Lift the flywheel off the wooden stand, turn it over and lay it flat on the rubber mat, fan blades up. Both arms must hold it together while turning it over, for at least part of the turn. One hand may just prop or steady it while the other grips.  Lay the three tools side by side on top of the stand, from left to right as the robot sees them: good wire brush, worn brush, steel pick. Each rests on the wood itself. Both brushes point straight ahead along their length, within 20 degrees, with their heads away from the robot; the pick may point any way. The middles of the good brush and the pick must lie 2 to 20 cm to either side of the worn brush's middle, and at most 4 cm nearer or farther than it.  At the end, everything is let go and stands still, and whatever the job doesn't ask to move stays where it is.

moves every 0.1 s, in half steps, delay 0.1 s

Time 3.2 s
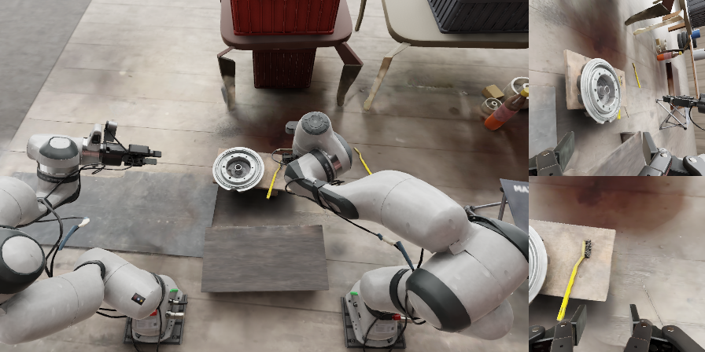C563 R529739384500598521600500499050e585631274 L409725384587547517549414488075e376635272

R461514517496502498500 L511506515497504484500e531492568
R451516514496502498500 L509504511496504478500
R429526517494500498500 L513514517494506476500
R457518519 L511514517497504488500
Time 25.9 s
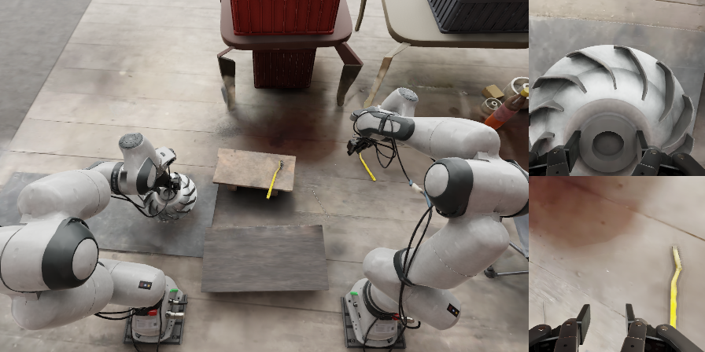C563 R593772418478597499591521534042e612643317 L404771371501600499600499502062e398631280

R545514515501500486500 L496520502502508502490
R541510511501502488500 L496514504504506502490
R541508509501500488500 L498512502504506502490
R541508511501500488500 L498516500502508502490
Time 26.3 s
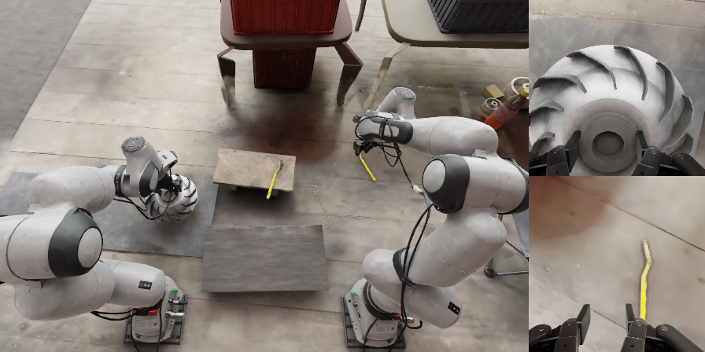C563 R602776419489599499593511536042e612645320 L404775372501600499600499502062e398631284

R531508512501502492500 L498516500500508502490
R531506508501502492500 L498510504502508502490
R523504506502502494500 L498504504502508502490
R521502507502502494500 L500506502502508502490
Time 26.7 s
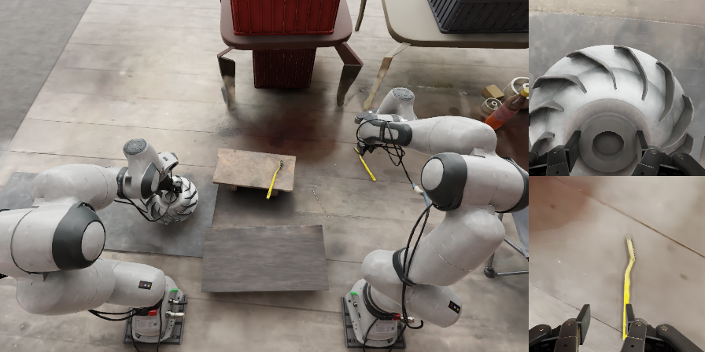C563 R606777420495600499593505538042e612646321 L403778371501600499600499502062e399631287

R523504506 L500508500502506502490
R523504508502502494500 L500508502502506502490
R523504508502502494500 L498508502502508502490
R517502507 L500504502502508502490
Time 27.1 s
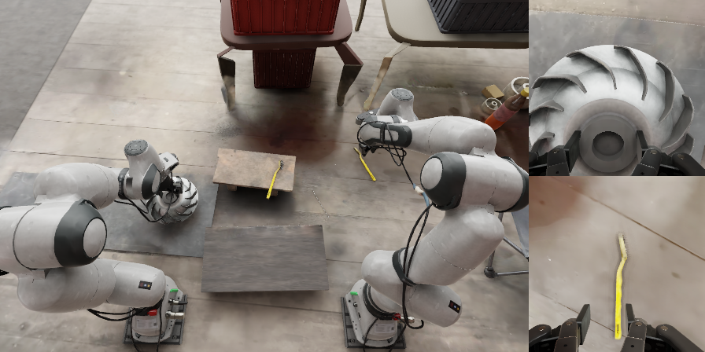C563 R609778421499600499592501538042e612646322 L403779371501600499600499502062e399631288

R510500505 L500502502502508502490
R510500505 L500500500502506502490
R510498505 L498500500502506502490
R510498503 L498500500502508502490
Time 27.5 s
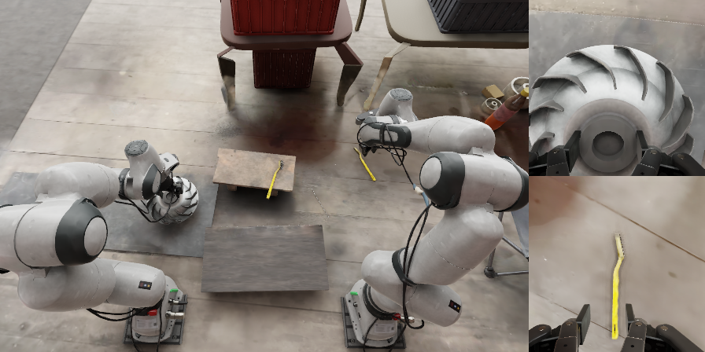C563 R610778421500600499592500538042e612646322 L404780372500600499600500502062e399631289

R506500504 L498500500502508502490
hold
hold
hold
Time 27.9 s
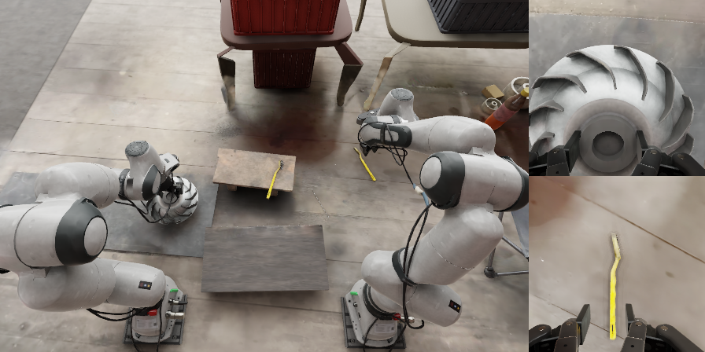C563 R611778422500600500593500537042e612647322 L403780372500600500600500500062e399631289

hold
hold
hold
hold
R500516498500500500486 L500506500
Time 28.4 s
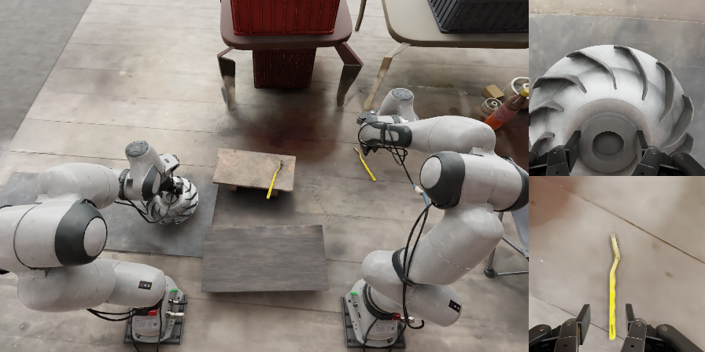C563 R611778422500600500593500537042e612647323 L403780371500600500600500499062e399631289

R500532498500500500486 L500512500
R502560500500500500489 L500522500
R504566502 L500528502
R504552502 L500522502
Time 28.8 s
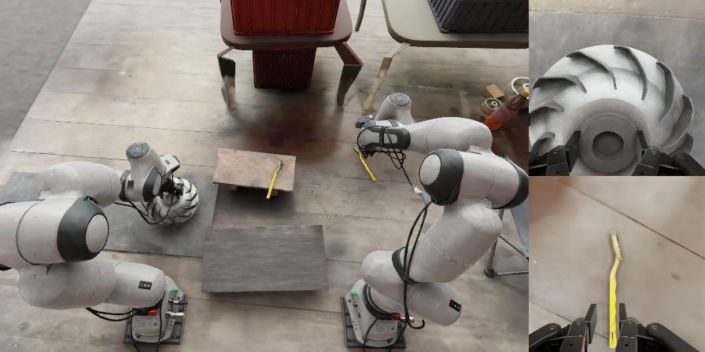C563 R611786421500600499593501537028e614649325 L403782371499600500600501499062e399631291

R502536502 L502518502
R500528502 L502514502
R500532502 L502516502
R500530502 L502516502
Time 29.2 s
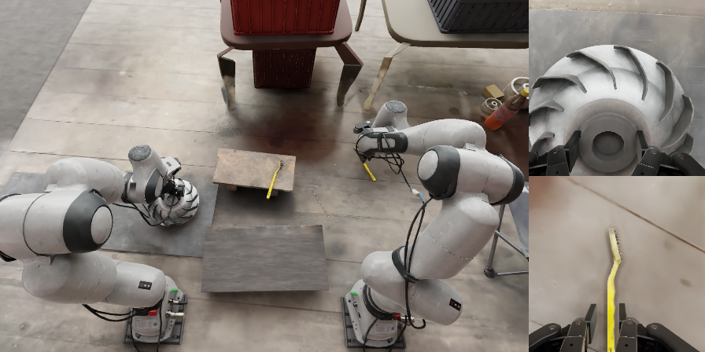C563 R611795421500600499593501537028e615653330 L403786371499600500600501499062e400632295

R502520502 L500512502
R500510502 L500506502
R500510502 L500506500
R502512502 L502508500
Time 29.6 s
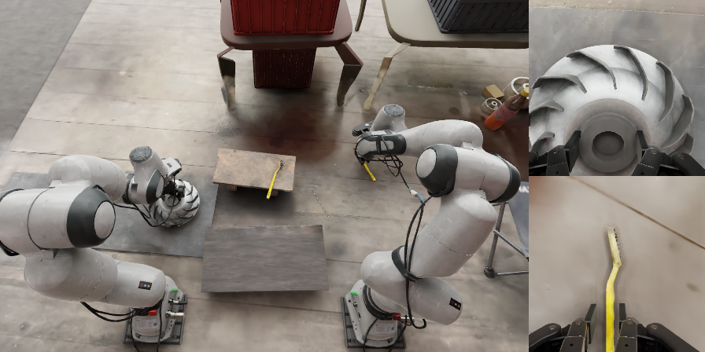C563 R611798421500600499593501537028e616656332 L403787372499600500600501499062e400632297

R502516502 L502510500
R500516502 L502510500
R500512502 L500508500
R500506502 L500504500
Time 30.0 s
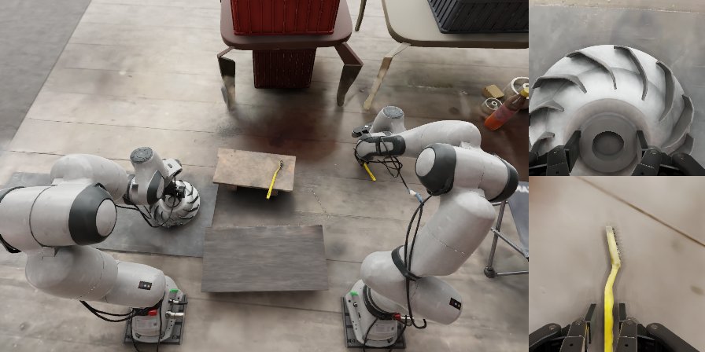C563 R611801421500600499593501537028e616657333 L403789371499600500600501499062e400633299

hold
hold
hold
hold
R500500500500500500472 L502502500500500500517
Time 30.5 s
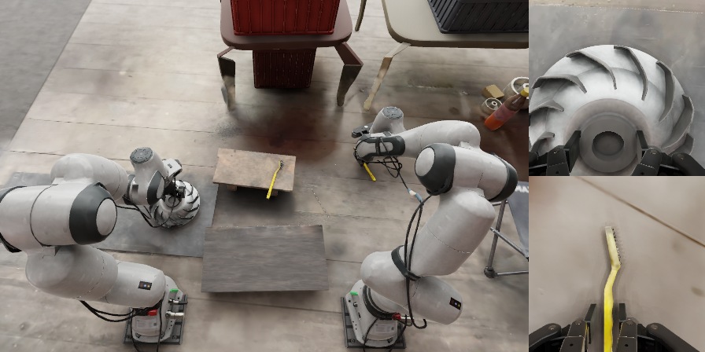C563 R611802421500600499593500537028e616657333 L403789371500600500600500499062e400633299

R500498500500500500472 L502502502500500500517
R500498500500500500475 L500500502500500500517
R500498500500500500486 L499506490498500500510
R500498500500500500492 L499514486
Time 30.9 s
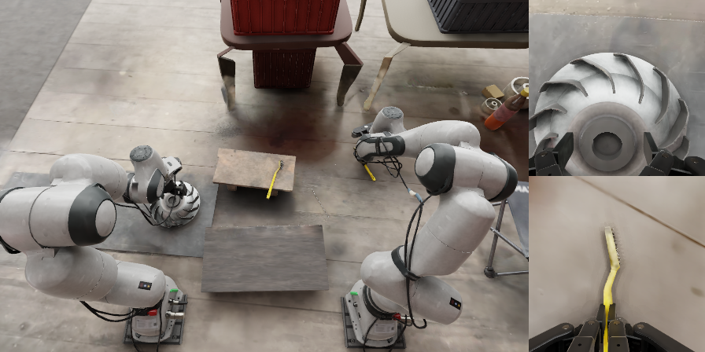C563 R611801421500600500593500537008e616657333 L403788373500600501600500499077e400633298

R500498500500500500492 L500508496
R500486500500500500492 L500496500
R500474498 L500484500
R500444496 L500462502
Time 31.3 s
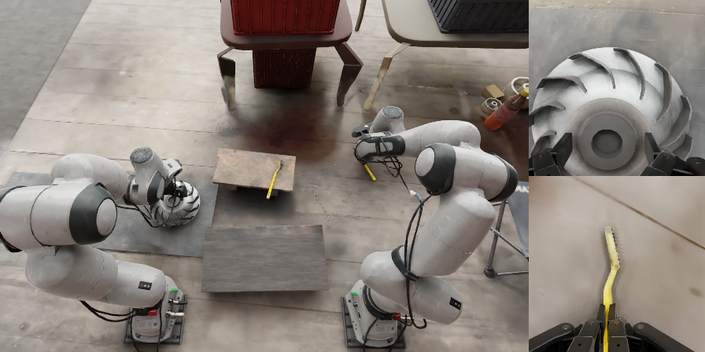C563 R611800422500600500593500537008e616656332 L403788372500600501600500499078e400633298

R498426496 L500448506
R498404496 L501432518
R498396496 L504428526
R498404494 L507424540
